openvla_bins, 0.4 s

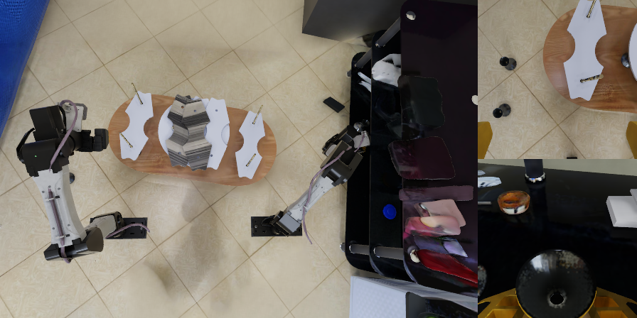R 578 -68 1382, 87 -1 49, 14 97 -22, 23. L -466 -75 892, -10 -26 96, 99 4 11, 94. Camera 1370, 12 -24 -96

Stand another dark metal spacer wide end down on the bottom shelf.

125 131 129 125 130 133 188 128 128 128 128 128 128 255
